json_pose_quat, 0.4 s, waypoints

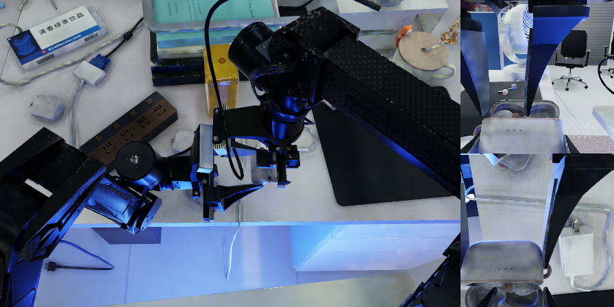R 280 -112 135, -1 4 -100, 99 -11 -1, 32. L 269 -86 106, -9 -99 12, -100 9 1, 59. Camera 21 -2 688, 43 -7 -90, -11 -99 3
{"right": {"position": [0.280, -0.112, 0.135], "rotation": [0.018, -0.746, -0.666, -0.009], "gripper": 0.032}, "left": {"position": [0.269, -0.086, 0.106], "rotation": [0.555, 0.450, -0.489, 0.501], "gripper": 0.059}}

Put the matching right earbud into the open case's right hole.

{"right": {"position": [0.279, -0.115, 0.139], "rotation": [0.018, -0.746, -0.666, -0.008], "gripper": 0.028}, "left": {"rotation": [0.554, 0.449, -0.489, 0.502], "gripper": 0.019}}
